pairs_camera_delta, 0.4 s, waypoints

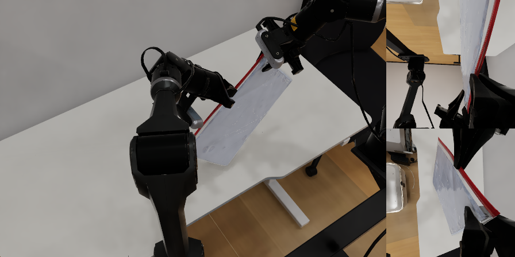R 176 -161 949, -43 42 80, -46 -86 21, 20. L 89 -91 943, 65 10 75, -53 -65 54, 5. Camera 1064, 0 -58 -81

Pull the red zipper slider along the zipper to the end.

R: position x=+0 y=-2 z=+1 rotation rx=+0.0 ry=+0.1 rz=+0.3 grip=-20 | L: position x=-49 y=+57 z=+18 rotation rx=-1.6 ry=-1.7 rz=+1.2 grip=-5
